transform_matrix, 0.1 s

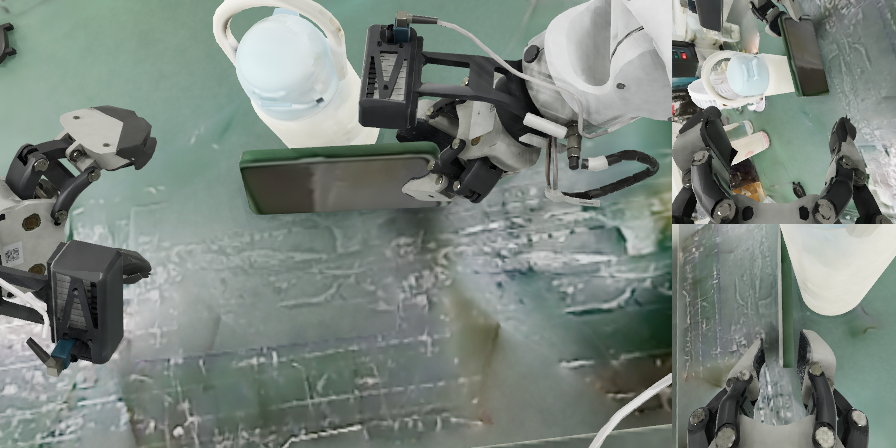R 396 -35 52, -18 77 -61, 97 2 -26, 34. L 339 129 184, 47 -62 -63, -67 22 -71, 100. Camera 150 -201 850, 24 27 -93, 7 -96 -26
right matrix: 0.184 0.966 -0.182 0.396 0.637 0.024 0.771 -0.035 0.749 -0.258 -0.611 0.052; gripper: 0.034
left matrix: -0.579 -0.668 0.468 0.339 -0.755 0.222 -0.617 0.129 0.308 -0.710 -0.633 0.184; gripper: 0.100

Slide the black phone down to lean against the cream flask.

right matrix: 0.184 0.966 -0.182 0.398 0.631 0.026 0.775 -0.039 0.754 -0.258 -0.605 0.062
left matrix: -0.578 -0.668 0.468 0.339 -0.755 0.221 -0.617 0.129 0.309 -0.710 -0.633 0.184; gripper: 0.101
